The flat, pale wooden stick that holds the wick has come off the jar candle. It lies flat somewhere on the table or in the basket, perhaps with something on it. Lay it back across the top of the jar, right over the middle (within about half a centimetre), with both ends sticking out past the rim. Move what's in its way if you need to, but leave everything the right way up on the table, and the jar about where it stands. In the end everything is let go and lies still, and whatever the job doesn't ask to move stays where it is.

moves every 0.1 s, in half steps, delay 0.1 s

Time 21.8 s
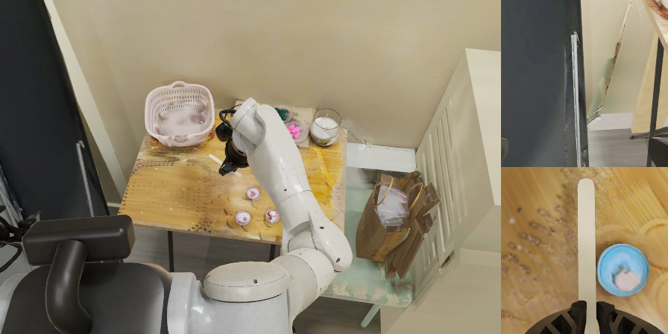C555 R490757421474595519561501579008e532706337 L366734376513560579598503482082e387722257

R514488508502508505500
R519488510503508503500
R521488511501508503500
R521488511501510503500
R523486512503510503500
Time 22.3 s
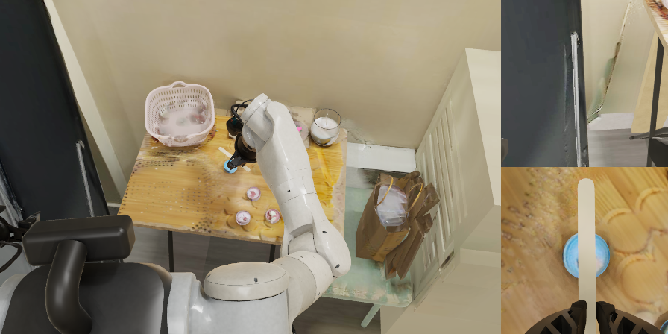C555 R495754424474594522567500574008e531707336 L366734376513560579598503482082e387722257

R518488510503508503500
R521488511504508502500
R518490510501508503500
R516490509501508503500
R519488510503508503500
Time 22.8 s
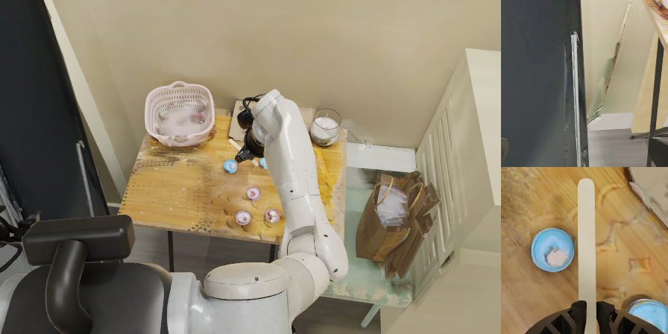C555 R501751427475593526572500570008e530708336 L366734376513560579598503482082e387722257

R521488511503510503500
R523490512501510503500
R519488510501508503500
R523486512503508503500
R521486513503510503500
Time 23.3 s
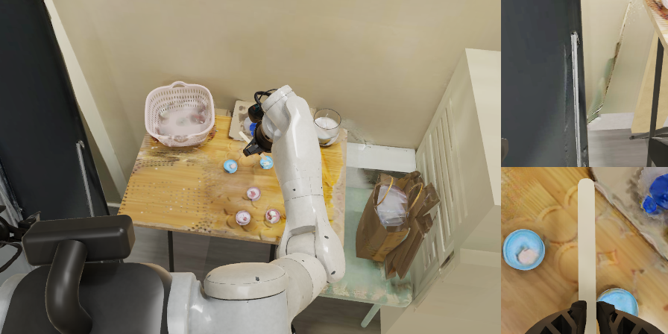C555 R507748430475592530577500564008e530709336 L366734376513560579598503482082e387722257

R519490512501508503500
R517490512503508503500
R523490512503508503500
R523492512503510503500
R525492513502510501500
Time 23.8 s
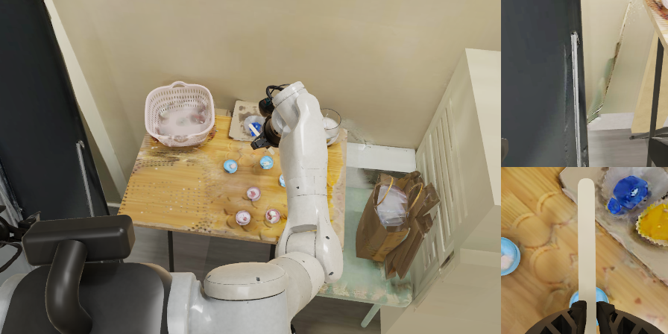C555 R512745433476591534582500558008e529708337 L366734376513560579598503482082e387722257

R522492514502508501500
R522490514503508503500
R525492513503510503500
R521492511503508503500
R519494510500510500500
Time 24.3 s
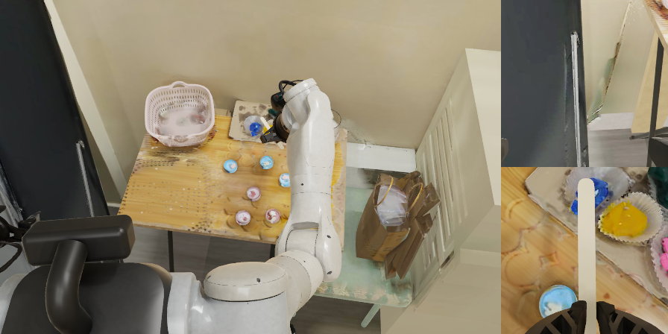C555 R519743436478590538586500551008e528708338 L366734376513560579598503482082e387722257

R522494514498512499500
R520494515499512502500
R525494513500512500500
R521496511498512499500
R521494513497512501500
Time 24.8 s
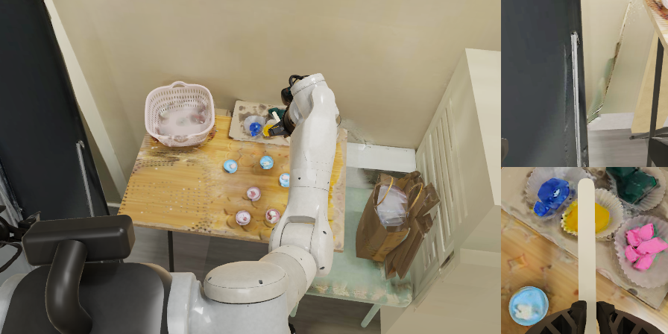C555 R526742439484591538591498542008e525707341 L366734376513560579598503482082e387722257

R512496512499508502500
R515498511500508500500
R521500511498510499500
R525498513498512499500
R524496515498512499500
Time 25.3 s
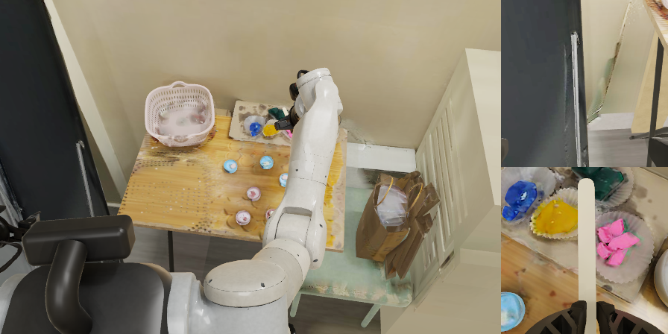C555 R532741442489592538594497533008e522704345 L366734376513560579598503482082e387722257

R521498513497512501500
R522498514498512499500
R515500511500508500500
R513500510499508502500
R521502511498512499500
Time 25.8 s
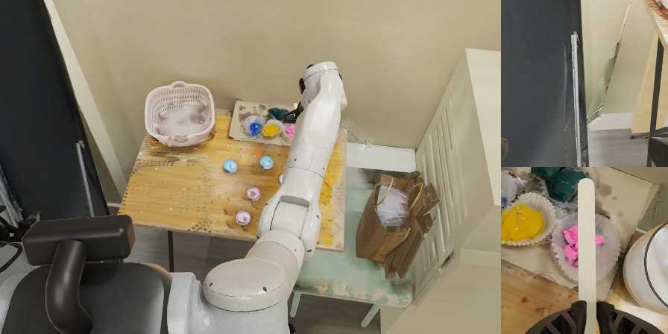C555 R537741444493592538597497525008e519701349 L366734376513560579598503482082e387722257

R522500514498512499500
R519500512497512501500
R521500511498512499500
R516500513499510502500
R515502511499508502500
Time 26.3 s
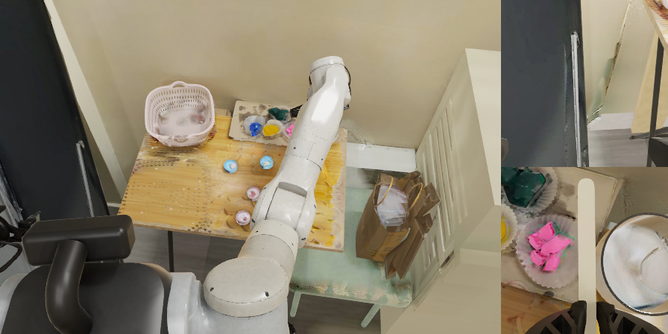C555 R544741448499593537599495514008e516696354 L366734376513560579598503482082e387722257

R507502505
R507502505498504499500e479484515
R510502507498506499500e476476520
R502500512500506504500
R508500508499506502500
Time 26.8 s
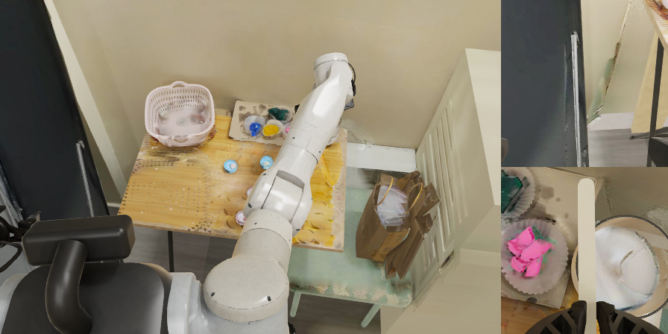C555 R547741449502593536599494509008e513691357 L366734376513560579598503482082e387722257

R508500506500506500500
R510500507500506500500
R508502506e488476512
R507502505499504502500e486476513
R494500508500504504500
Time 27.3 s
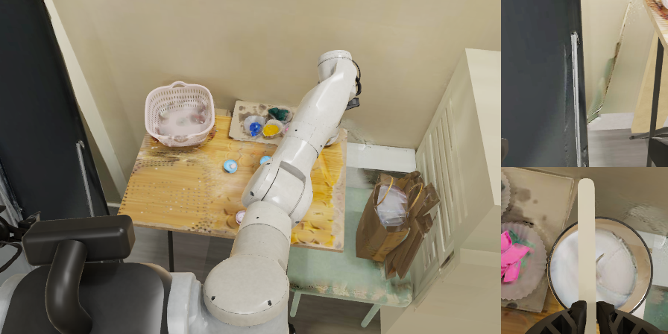C555 R551741451504594535600494505008e513687359 L366734376513560579598503482082e387722257

R500502504
R505502504500504500500
R507502503
R505500504499504502500
R507500503e498474510
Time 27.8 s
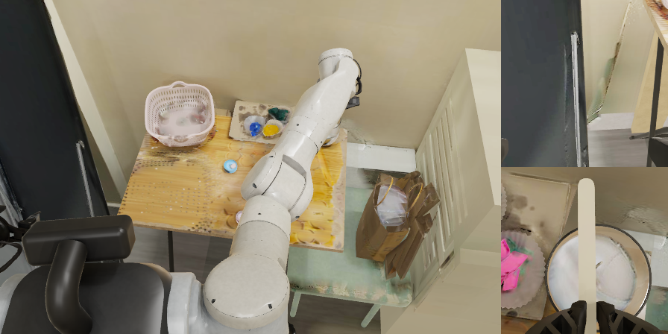C555 R552741452506594534600493501008e513683361 L366734376513560579598503482082e387722257

R507500505500504500500e496474509
R494502508
R498502506499502502500
hold
hold
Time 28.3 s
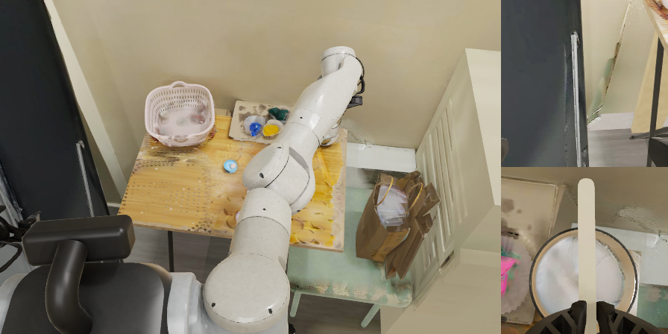C555 R554741452507594534600493499008e513679362 L366734376513560579598503482082e387722257

R496502500
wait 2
R498506499
R499510497
R501512498
R501512498
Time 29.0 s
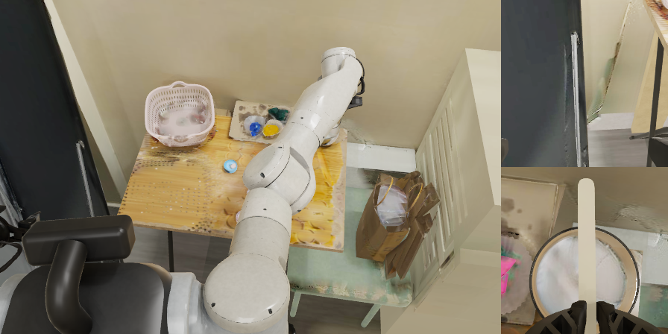C555 R554742452507594534600493499008e514680362 L366734376513560579598503482082e387722257

R499512497
R502510496
R501510498
R501510498e490494504
R499510497e490494504
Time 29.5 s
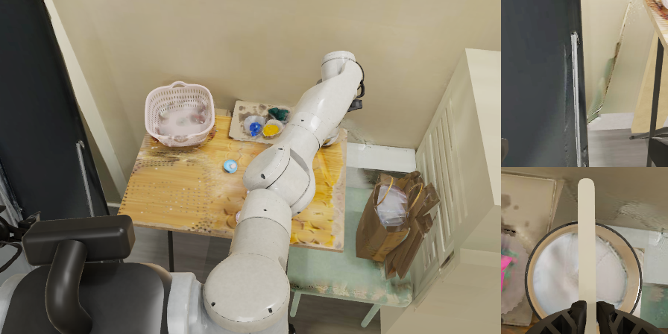C555 R555745451509594533600491499008e513680362 L366734376513560579598503482082e387722257

R488508503
R497508501
R500510500
R498510499
R501506498
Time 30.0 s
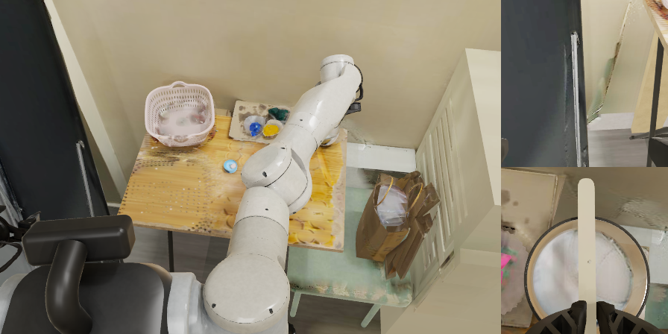C555 R554747452507594534600493499008e513680362 L366734376513560579598503482082e387722257

hold
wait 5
R502500501
R504500500
hold
hold
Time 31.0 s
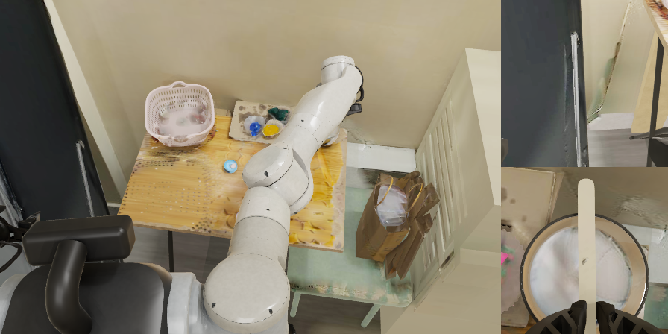C555 R554747451507594534600493499008e513680362 L366734376513560579598503482082e387722257

hold
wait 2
R500498500500500500514
R500498500500500500514
R500486500500500500511
R500474500
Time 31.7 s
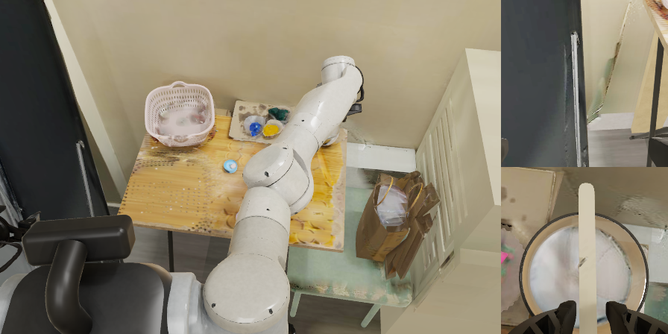C555 R554746451506594533600494499023e512680362 L366734376513560579598503482082e387722257

R501472503
R500474496501502498508e476494505
R498474488500500500508e465502505
R491474490503500503505
R504474486
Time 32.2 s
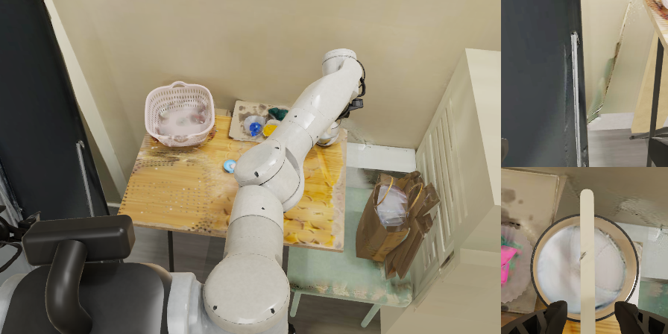C555 R554739449506594533600494499032e508679363 L366734376513560579598503482082e387722257

R502480486
R502480486501502498508
R500478485500500500508e472490505
R500476485500500500505e471484507
R494472489
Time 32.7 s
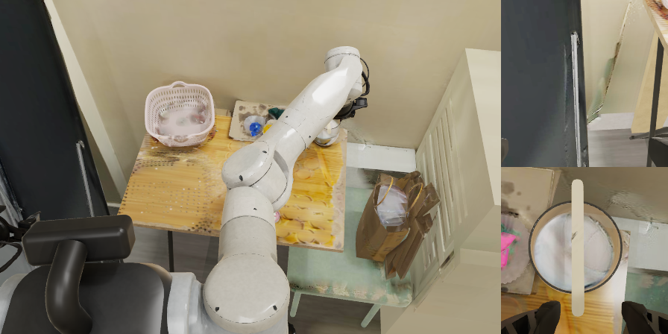C555 R554734445507594533600493499040e502680363 L366734376513560579598503482082e387722257

R498476488
R501488494
R498496499e490490502
Re492490503
R497496503
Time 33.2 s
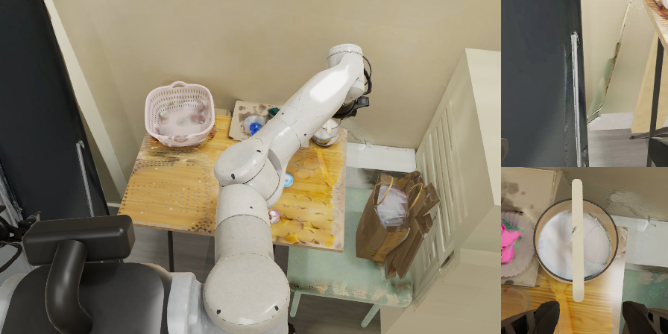C555 R554732443507594533600494499040e499679364 L366734376513560579598503482082e387722257

hold
hold
hold
hold
hold
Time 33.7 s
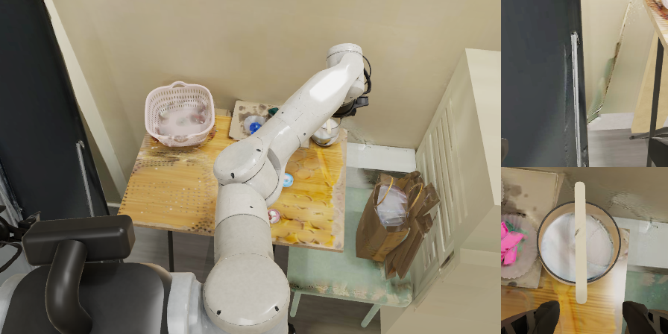C555 R554731443507594534600494498040e499678364 L366734376513560579598503482082e387722257

hold
hold
hold
hold
hold
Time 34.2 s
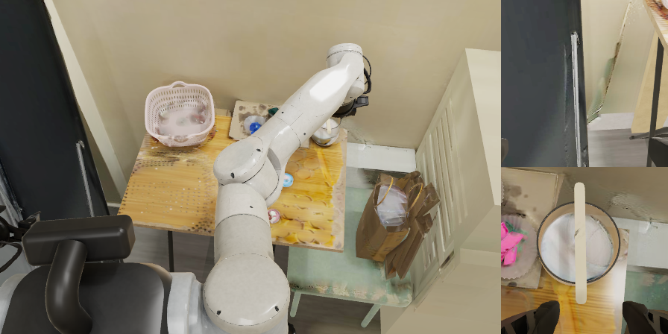C555 R554731444507594534600494498040e499678364 L366734376513560579598503482082e387722257

hold
hold
hold
hold
hold
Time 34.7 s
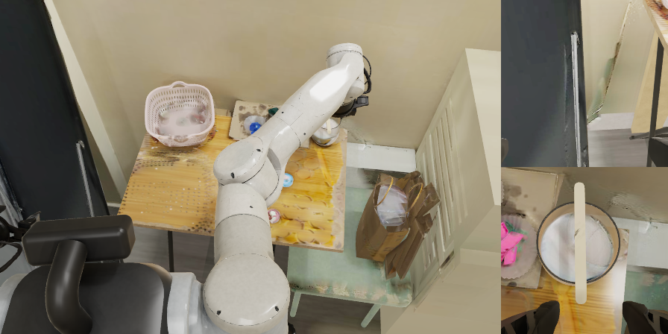C555 R554731444507594534600494498040e499678364 L366734376513560579598503482082e387722257

done
